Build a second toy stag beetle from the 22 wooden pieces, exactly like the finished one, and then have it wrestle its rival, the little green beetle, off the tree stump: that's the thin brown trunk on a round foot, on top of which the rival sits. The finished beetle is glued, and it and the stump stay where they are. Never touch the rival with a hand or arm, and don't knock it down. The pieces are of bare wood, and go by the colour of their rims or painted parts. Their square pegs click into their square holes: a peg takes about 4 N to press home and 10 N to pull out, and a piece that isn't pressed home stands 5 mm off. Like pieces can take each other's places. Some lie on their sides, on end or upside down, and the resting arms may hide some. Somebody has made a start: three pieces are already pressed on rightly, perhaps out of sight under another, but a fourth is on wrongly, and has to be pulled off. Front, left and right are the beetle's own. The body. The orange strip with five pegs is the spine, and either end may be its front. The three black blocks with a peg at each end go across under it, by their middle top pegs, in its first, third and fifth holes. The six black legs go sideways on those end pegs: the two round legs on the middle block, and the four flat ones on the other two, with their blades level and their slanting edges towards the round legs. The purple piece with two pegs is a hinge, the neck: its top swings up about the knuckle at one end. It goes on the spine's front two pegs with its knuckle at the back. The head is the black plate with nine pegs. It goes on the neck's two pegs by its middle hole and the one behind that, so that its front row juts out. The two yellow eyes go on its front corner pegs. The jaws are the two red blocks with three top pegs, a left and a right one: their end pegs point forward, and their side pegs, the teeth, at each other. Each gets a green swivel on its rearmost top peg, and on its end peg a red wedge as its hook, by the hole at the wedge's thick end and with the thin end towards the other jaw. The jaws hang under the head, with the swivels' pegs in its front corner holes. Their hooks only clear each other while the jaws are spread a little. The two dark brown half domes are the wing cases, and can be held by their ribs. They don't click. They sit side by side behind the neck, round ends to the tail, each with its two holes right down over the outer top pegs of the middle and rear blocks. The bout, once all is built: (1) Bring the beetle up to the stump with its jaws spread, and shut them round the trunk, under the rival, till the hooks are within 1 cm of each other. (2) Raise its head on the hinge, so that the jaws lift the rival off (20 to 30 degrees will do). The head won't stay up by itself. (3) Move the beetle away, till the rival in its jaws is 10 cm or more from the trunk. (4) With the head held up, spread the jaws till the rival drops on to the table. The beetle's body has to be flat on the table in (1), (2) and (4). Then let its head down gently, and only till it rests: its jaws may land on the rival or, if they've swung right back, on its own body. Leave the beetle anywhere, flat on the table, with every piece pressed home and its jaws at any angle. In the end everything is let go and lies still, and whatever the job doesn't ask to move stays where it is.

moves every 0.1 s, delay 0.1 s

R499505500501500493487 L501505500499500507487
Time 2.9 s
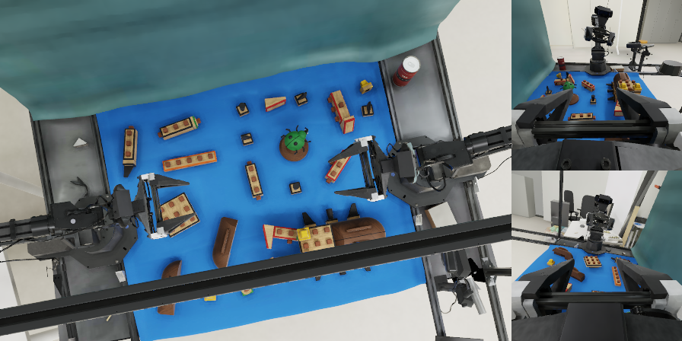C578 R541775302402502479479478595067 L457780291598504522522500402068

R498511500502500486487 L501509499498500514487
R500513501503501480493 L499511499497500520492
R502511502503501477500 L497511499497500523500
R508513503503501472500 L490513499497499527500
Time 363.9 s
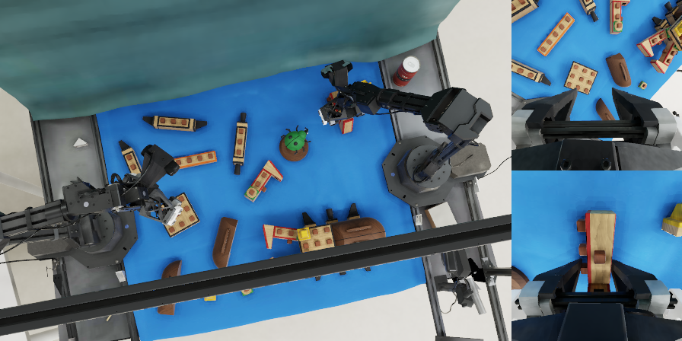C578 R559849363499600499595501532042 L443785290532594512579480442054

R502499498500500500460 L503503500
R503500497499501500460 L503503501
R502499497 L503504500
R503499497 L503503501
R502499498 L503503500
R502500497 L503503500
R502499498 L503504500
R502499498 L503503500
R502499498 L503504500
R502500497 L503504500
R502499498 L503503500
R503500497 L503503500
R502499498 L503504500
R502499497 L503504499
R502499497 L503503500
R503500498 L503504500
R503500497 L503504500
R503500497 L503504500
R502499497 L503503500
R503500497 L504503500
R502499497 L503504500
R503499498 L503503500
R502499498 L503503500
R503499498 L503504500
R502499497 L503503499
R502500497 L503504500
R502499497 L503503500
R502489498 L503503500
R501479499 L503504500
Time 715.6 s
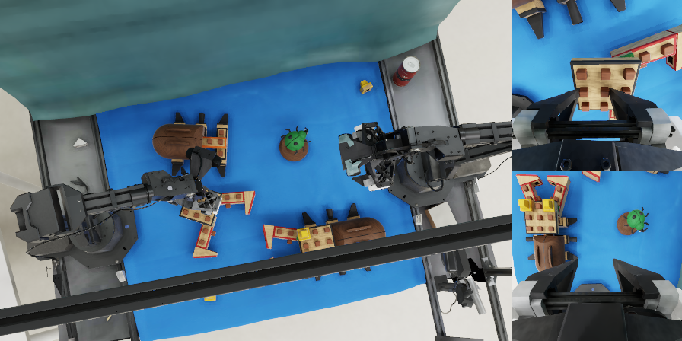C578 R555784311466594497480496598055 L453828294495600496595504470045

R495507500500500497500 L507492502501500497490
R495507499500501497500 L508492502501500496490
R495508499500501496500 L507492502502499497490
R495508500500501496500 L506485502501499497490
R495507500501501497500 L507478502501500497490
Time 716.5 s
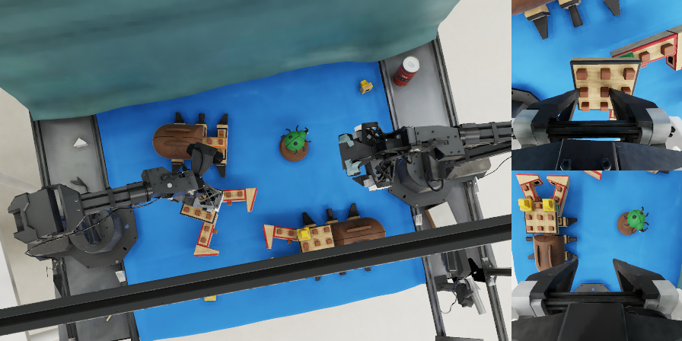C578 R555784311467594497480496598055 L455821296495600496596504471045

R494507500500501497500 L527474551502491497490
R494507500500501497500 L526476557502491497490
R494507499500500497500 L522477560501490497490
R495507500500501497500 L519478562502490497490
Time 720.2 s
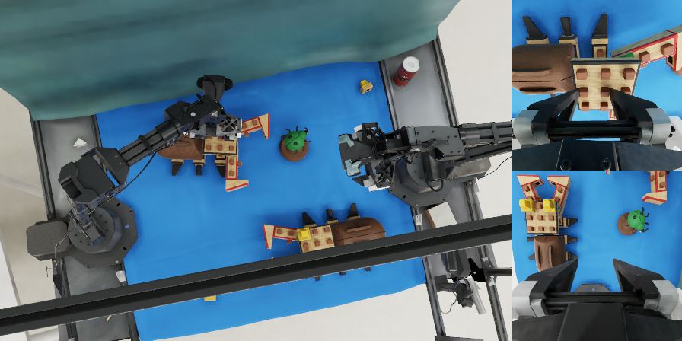C578 R555784311466594496480497598055 L467821339497600496600502494045

R495507500501500497500 L503492504502499498490
R495507500501500497500 L503491504502499497490
R495508501500501497500 L502492504501498497490
R495508500500501496500 L502493503500498497490
R494506500500501497500 L500493504500497498490
R495507500500501497500 L497494506500496498490
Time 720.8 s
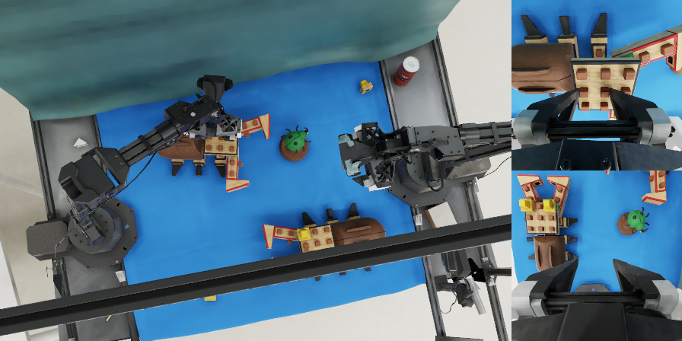C578 R555784311466594497480496598055 L467821339498600495600502495045

R495507500501501497500 L498494506500497498490
R494507500501500497500 L499494506
R495507500500501497500 L500494505
R495508500500501497500 L501493505
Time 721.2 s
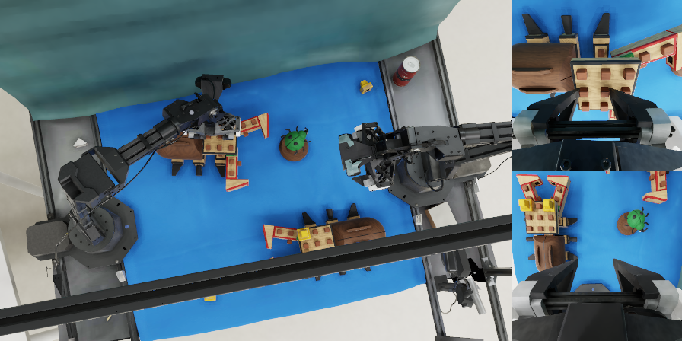C578 R555784311466594497480496598055 L466821339498600494600502496045

R494507500 L501493505
R495508500500500497500 L501493505
R494507500 L501494504
R494508499500501497500 L501493505
R495508500500501497500 L501493505
R496508501501501497500 L501493505
R495508501501501496500 L501493504
R495507500500501497500 L501493505
R495507500500501497500 L501493505
R495507501500501497500 L502492505
R495507500500501497500 L501492505
R494507500500501497500 L502492505
R494507500501500497500 L501493505
R494508500501501497500 L501493505
R494507500500501497500 L501493505
R494507500500501497500 L501492506
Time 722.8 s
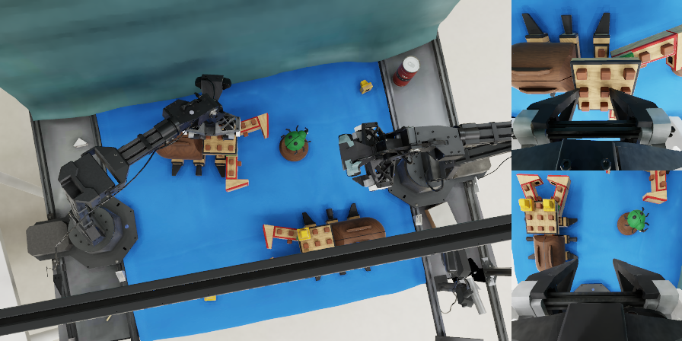C578 R555784311467594497480496598055 L466821339498600493600502496045

R494507500 L501493505
R494507499 L501492504
R495507500500501497500 L501492505
R495507500501501497500 L500493506
R495507500500501497500 L501492505
R494508500500501497500 L500493507502498498490
R494507500500501497500 L499494508503499499490
R495507499500500497500 L499493509504499499490
R495507500500500497500 L498494509503498499490
R495508500500500497500 L499496508503499499490
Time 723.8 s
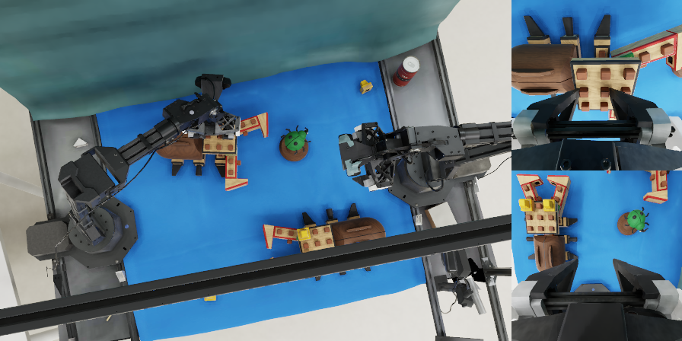C578 R555784311467594497480496598055 L466821340498600494600502496045

R494507500 L500497506
R494508500501501497500 L501497506502499498490
R495507500501501497500 L500497506502498498490
R494507500500501497500 L501497506502498498490
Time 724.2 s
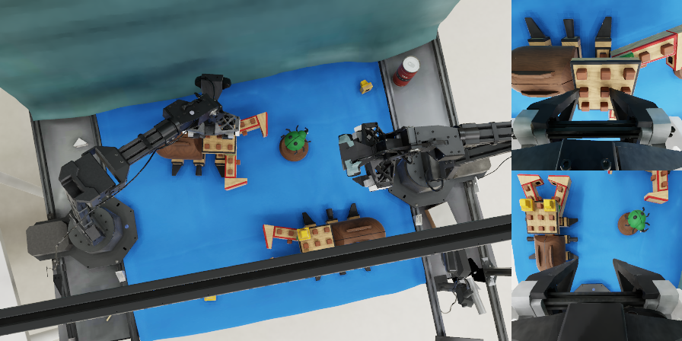C578 R555784311467594496480497598055 L466822340497600495600503496045

R495508500500501497500 L501497506502498498490
R495508500500501497500 L500500500500500500490
R495507500500501497500 L500500500
R495507500501501497500 L500498501
R494507500500501497500 L499497501
R494508500500501497500 L499498500
R495508499500501497500 L499497501
R495507499500500497500 L499495501
R494507500500501497500 L500494502
R495507499500501497500 L500493502
R495507500500501497500 L500493503
R495507500501501497500 L500493503
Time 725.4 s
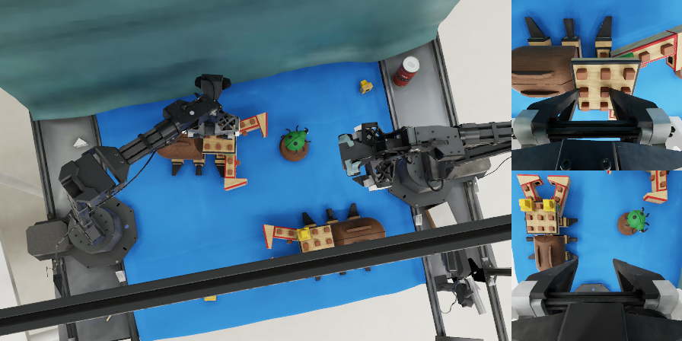C578 R555784311466594497480496598055 L465823340497600495600503496045

R495507501501501497500 L502492503
R494507500500501497500 L502493504
R495507500500500497500 L502493504
R495508500501500497500 L502493504
R495507500500501497500 L501496504500499499490
R495508499500501497500 L502499504498499499490
R495507499500501497500 L502499507
R495507500500501497500 L501498509500498499490
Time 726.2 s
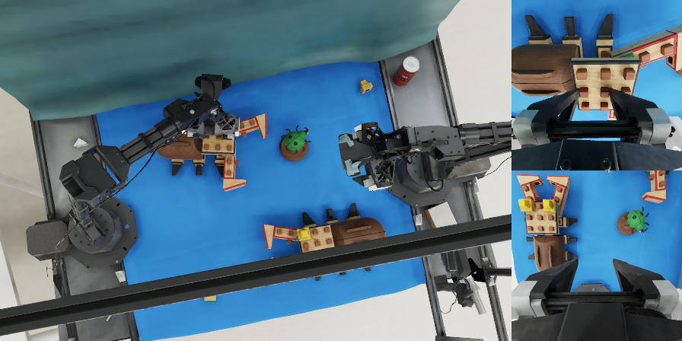C578 R555784311466594497480496598055 L465823340496600492600503496045

R495507500500500497500 L504499504
R494507500500501497500 L506499501501499499490
R495507500500501497500 L506499499
R495507500500501497500 L507498500
R495508500500500497500 L507499500
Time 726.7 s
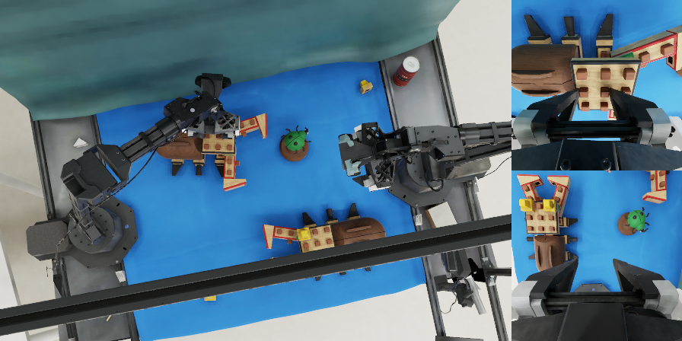C578 R555784311466594496480497598055 L465823340496600492600503496045

R495507500501500497500 L505498503
R495508500501501496500 L500497507
R494508500501501497500 L498495509502498499490
R494507500500501497500 L499494509
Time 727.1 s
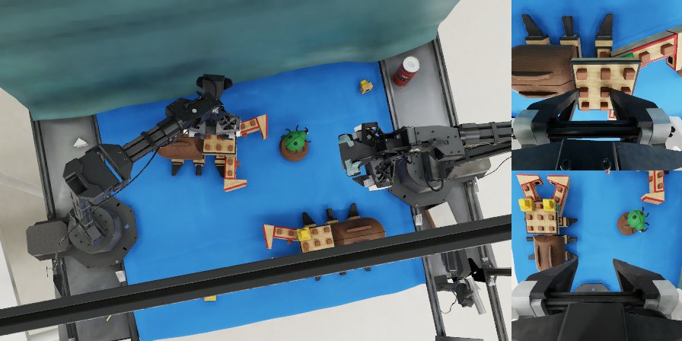C578 R555784311467594497480496598055 L466824340496600491600504496045

R495508500500501497500 L499494509
R495508499500500497500 L501494506
R495508499500501497500 L504495503501499499490
R495508499500500497500 L506495502
R494508500500501497500 L507494501
R494507500500501497500 L507493501
R494507499500500497500 L504495501
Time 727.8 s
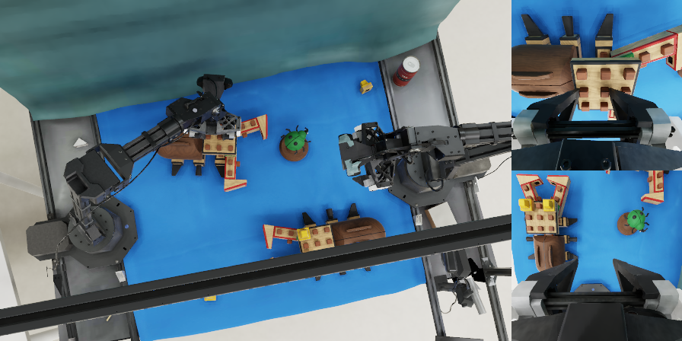C578 R555784311467594497480496598055 L466824340495599491600505496045

R495508499500500497500 L499498502
R494507500500501497500 L499498502
R494507500500501497500 L499500502
R494507500500501497500 L499502501500499500490
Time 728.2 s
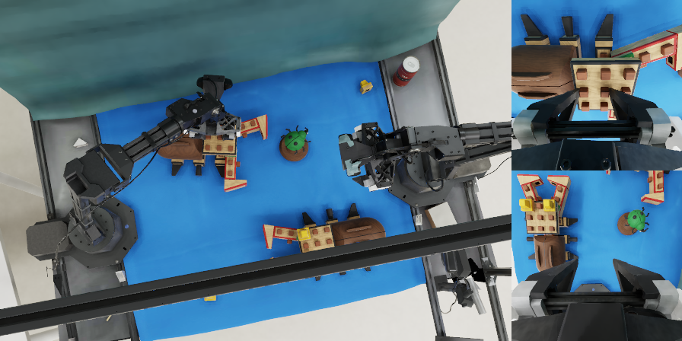C578 R555784311467594496480497598055 L466825340495600491600504496045

R495508500501501497500 L499502502
R494507500501501497500 L499503501
R494507500500501497500 L498504501
R495507499500500497500 L499506500
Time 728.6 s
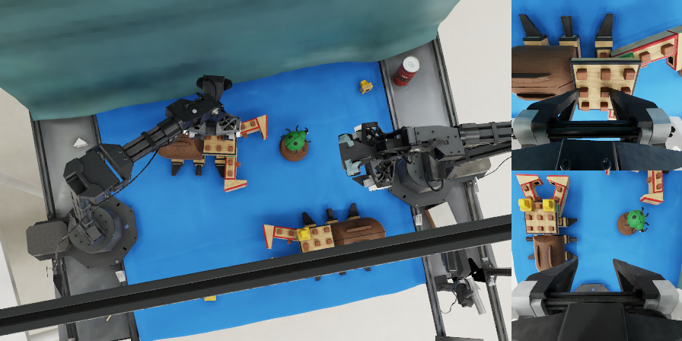C578 R555784311467594497480496598055 L466825340496600491600504496045

R495508500500500497500 L498508500500499501490
R495507500500501497500 L498509500
R494508500500501497500 L498511500499499502490
R495508500500501497500 L500500500500500500490
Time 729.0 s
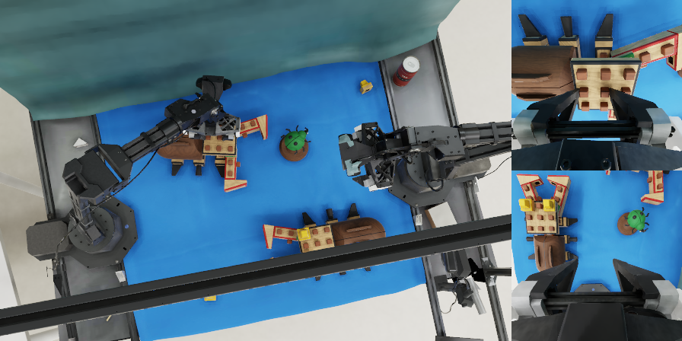C578 R555784311467594497480496598055 L466825340497600491600503496045

R495507500500501497500
R495507500500501497500
R495508500501500497500
R495507500501501497500 L500502500
R495508499500501497500
R495507500500501497500 L499503500
R494508500500501497500 L499502499
R495507500500501497500 L499501500500500500514
R494508500500501497500 L499502500500500501506
R494507499500500497500 L500502500
R494507499500500497500 L502501500
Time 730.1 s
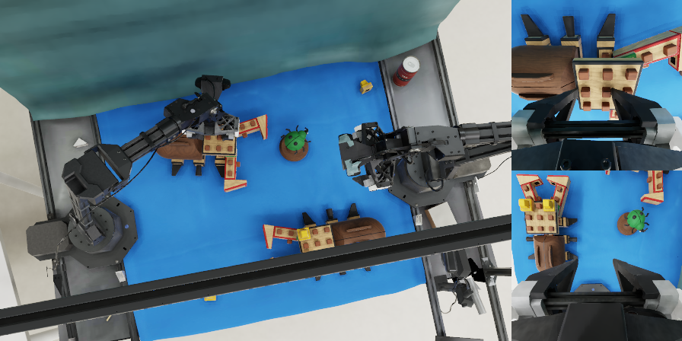C578 R555784311467594497480496598055 L465825340496600491600504496052

R494507499500500497500 L502502500
R495507500500501497500 L502501500
R494507499500500497500 L502502499
R495507500501501497500 L501502500
R494508500501500497500 L502502500
R495507500501500497500 L502502499
R494507499 L502502499
R495507500500500497500 L502502499
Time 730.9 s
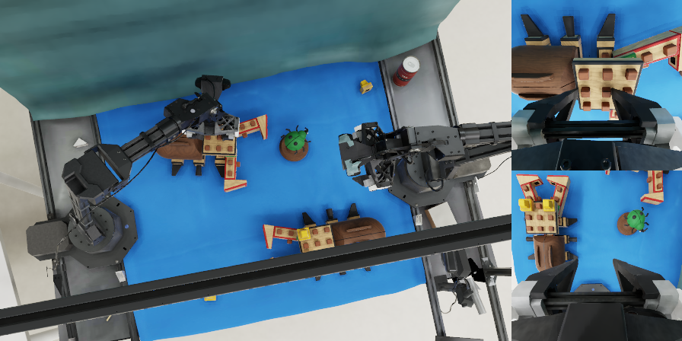C578 R555784311467594497480496598055 L465825340496600491600504496051

R495508499500500497500 L502501500
R494507500500501497500 L502502499
R495507500500501497500 L502502500
R495507500500501497500 L502503498
R494507500500501497500 L502502499
R495507500500501497500 L502502500
R495508499500500497500 L503501499
R494507499500500497500 L502503499
R495507500501501497500 L502501500
R494507501501501497500 L503501500
R494507500500501497500 L502501499
R494507499500501497500 L502502499
R495508500500500497500 L503501499
R495507499500501497500 L502501500
R495507499500501497500 L502501500
R495507500500501497500 L502502499
R495507500500501497500 L502502499
R494507500500501497500 L501502500
R495508500500501497500 L502502500
R494507500500501497500 L502489500
R495507500500501497500 L503478501
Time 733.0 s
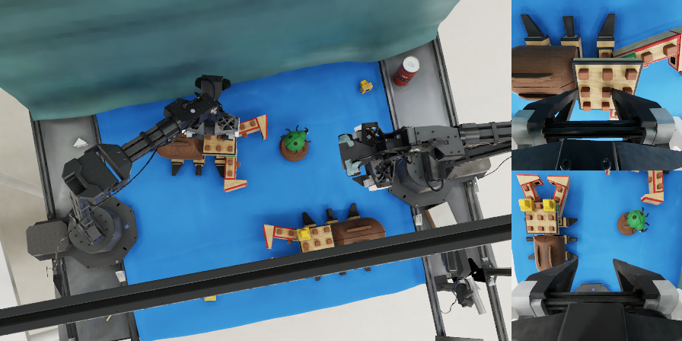C578 R555784311466594497480496598055 L465825340496599491600504496051

R495507500500501497500 L508465496501502499500
R495508499500500497500 L512459491503505498500
R495508500500500497500 L523468470504513496500
R495507500500501497500 L533478450504520495500
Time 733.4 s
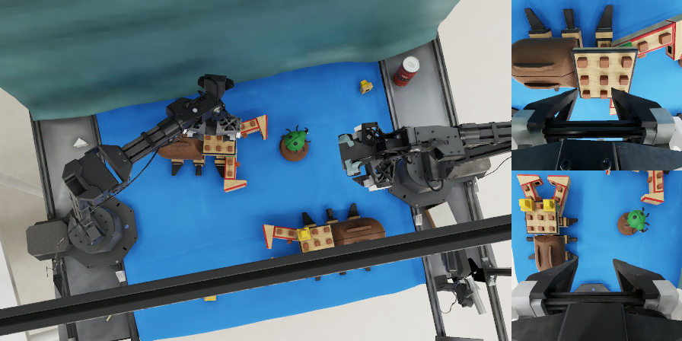C578 R555784311467594496480497598055 L466819336493599489599506491051

R494507500501501497500 L536489434504526495476
R495508500501501497500 L533495428503527496476
R494508500501501497500 L526497426503527496486
R494507499500500497500 L520499426503527496500
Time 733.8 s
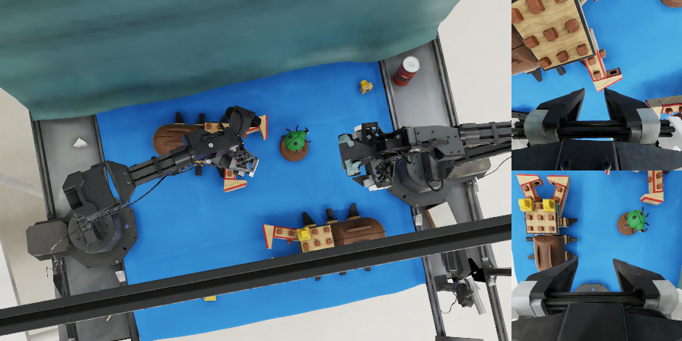C578 R555784311466594497480496598055 L477819313492599493592504462029

R495507499500501497500 L513499425503527495500
R495508499500501497500 L509498425502527495500
R495508499500500497500 L502500424502528495500
R494507499500501497500 L497501423501529495500
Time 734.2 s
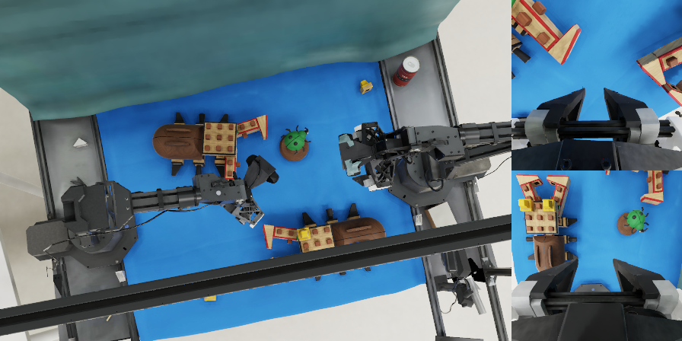C578 R555784311466594497480496598055 L481822287492600496574503433028

R495508500500501497500 L491500424501529494500
R494508500500501497500 L486501424501528495500
R494507500500501497500 L480502427500528495500
R495507500500500497500 L475502429500528495500
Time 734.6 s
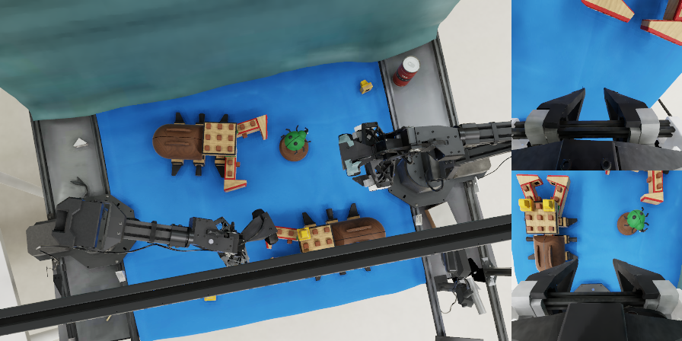C578 R555784311466594497480496598055 L476826260494600500545503411028

R495507499500501497500 L474502437499527495500
R495508500500501497500 L473502444499525495500
R494507500500501497500 L478506458499519495500
R494507500501501497500 L482510468499515496500
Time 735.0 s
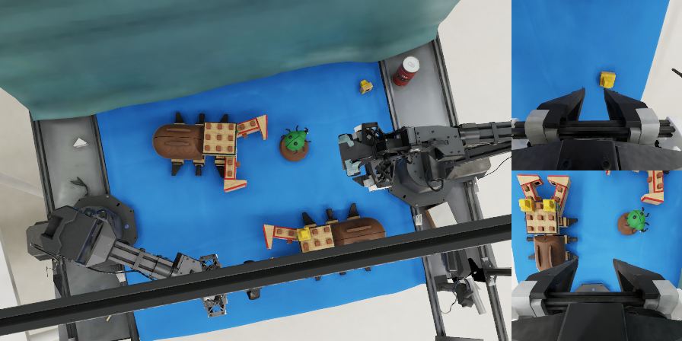C578 R555784311466594497480496598055 L465830238496600501514502401028

R495507500501501497500 L492514483499508497500
R495507500500501497500 L499518493500503497500
R495508500500500497500 L502513499
R495508500501500497500 L502505499
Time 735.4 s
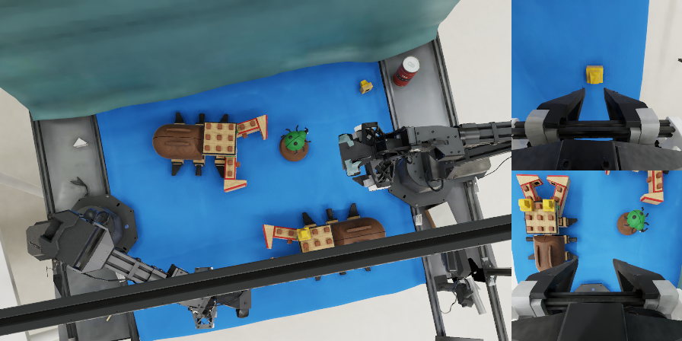C578 R555784311466594497480496598055 L462836233498600501504501400028

R495507500500501497500 L503500499
R495507500500501497500 L503498498
R495508500500501497500 L502498499
R495508500501500497500 L504497499
R495508499500500497500 L503499498
R495507500500500497500 L503498499
R495507501500501497500 L503498499
R495508500500501497500 L503497498
R495507500501501497500 L503497498
R495507500501501497500 L504497499
R495507500500501497500 L503497498
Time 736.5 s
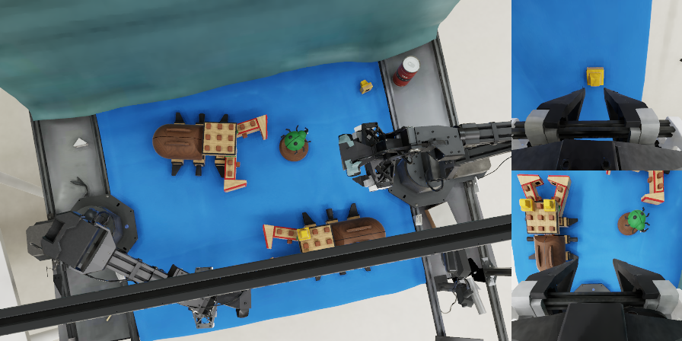C578 R555784311467594497480496598055 L462837233498600501504502400028

R495508500500501497500 L503497499
R494507500500501497500 L504497499
R495506499 L503497499
R495507500500501497500 L503498499
R495507500500500497500 L503497498
R495507500500500497500 L504497498
R494507500 L503497498
R495507500501501497500 L502498499
R495507500501501497500 L503498498
R495508500501501497500 L503497499
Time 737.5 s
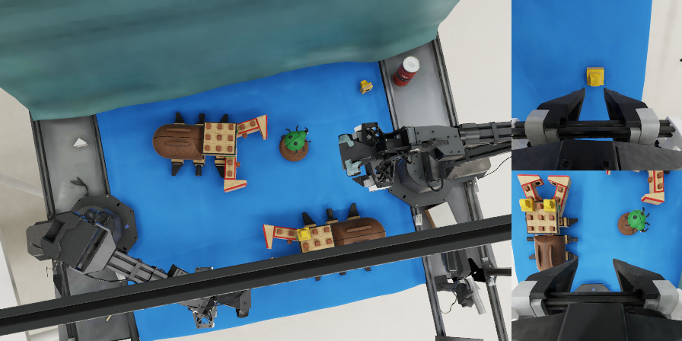C578 R555784311467594497480496598055 L461837233498600501504502400028

R495508499500500497500 L504497499
R495507500500500497500 L504497499
R494507499500500497500 L504500499499498498500
R494507499500501497500 L505503500498497498500
R494506499500501497500 L504503500498498499500
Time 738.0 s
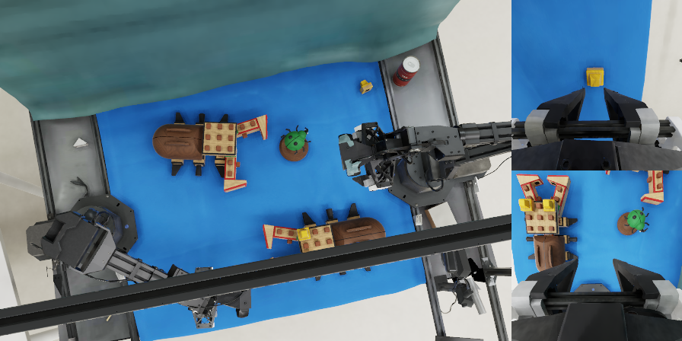C578 R555784311467594497480496598055 L462837233498600501504501400028

R495508499500500497500 L504502500
R494507500500501497500 L504504502499497499500
R494508500500501497500 L504506501
R494507500500501497500 L503507502
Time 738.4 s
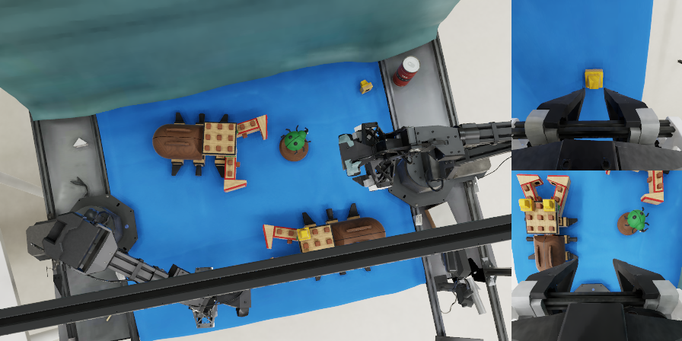C578 R555784311467594497480496598055 L462839232498600500505500400028

R495507500501500497500 L505505501
R495508500500500497500 L505505502
R495507500500501497500 L504506501
R495507500500501497500 L504504501
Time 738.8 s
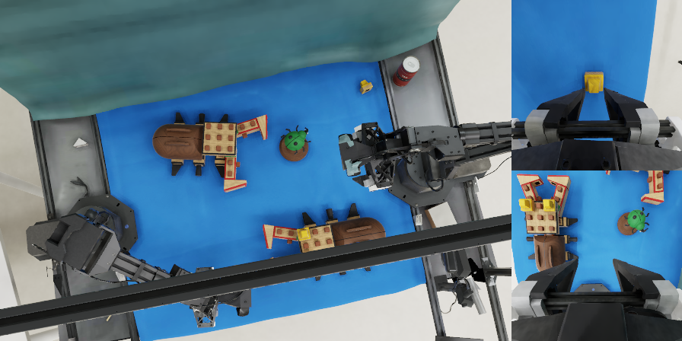C578 R555784311467594497480497598055 L462842232498600500505500400028

R494507500500501497500 L503503500
R494507500501501497500 L503504500
R495507501501501497500 L504504501
R494507500500501497500 L503503501
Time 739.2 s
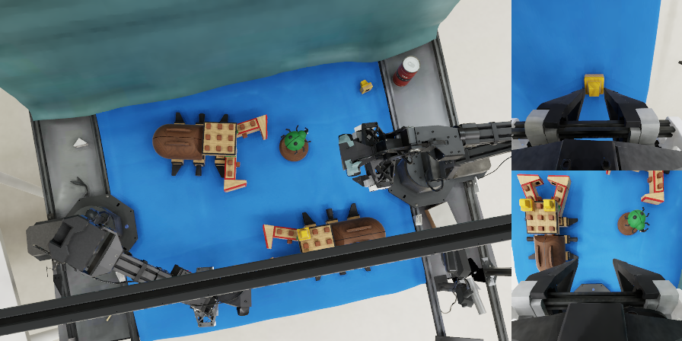C578 R555784311467594497480496598055 L462844232498600500505500400028

R494507499 L504502501
R495507500500501497500 L504502501
R495507499500500497500 L504501500
R495508500500501497500 L504502501
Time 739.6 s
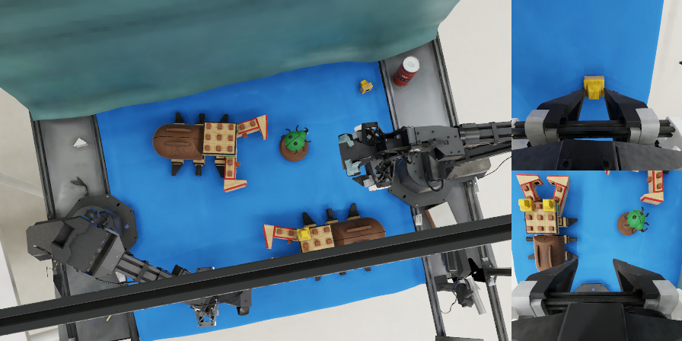C578 R555784311467594497480496598055 L462845232498600500505500400028

R495507499500500497500 L504502501
R495506499 L503502500
R494507499500501497500 L500500500500500500500
R494507500501501497500
R495506500
R495508500500501497500 L500499501
R495507499500500497500 L499497501
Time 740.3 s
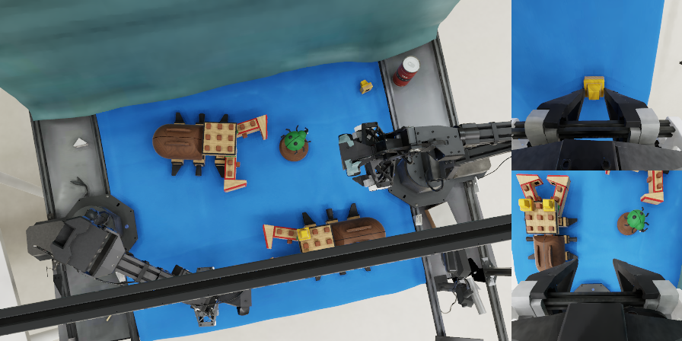C578 R555784311467594497480496598055 L462846232498600500505500400028

R494507499 L500497500
R494508500500501497500 L501496500
R495507499500501497500 L502495500
R494507499500501497500 L502494500
R494507499500500497500 L503494500
R495507500500501497500 L503494499
R495507500500501497500 L503494499
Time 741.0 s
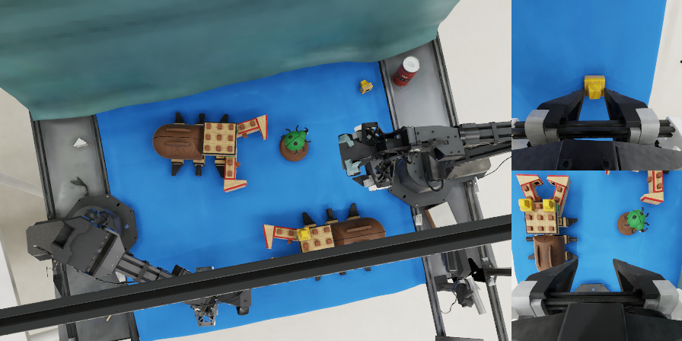C578 R555784311467594497480496598055 L461846233497600500505501400028

R494507499 L504495498
R495507500500500497500 L505494499
R495507500500501497500 L505494499499500498472
R494507500500501497500 L505494498499500498472
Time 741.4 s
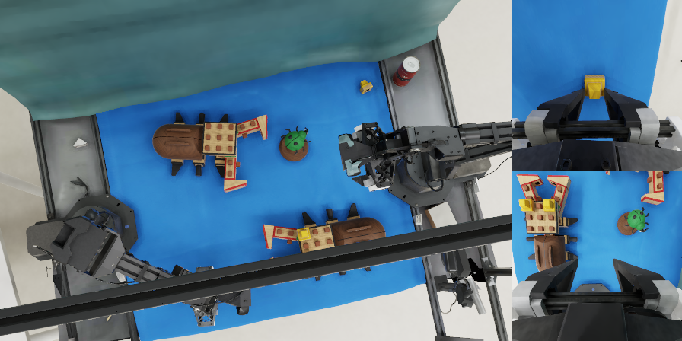C578 R555784311467594497480497598055 L461846233497600500505501400024

R494508500501501497500 L505494498499500498480
R495508500501501497500 L504495499499499498481
R495507500500501497500 L505494499499499498481
R495507500500500497500 L504495498
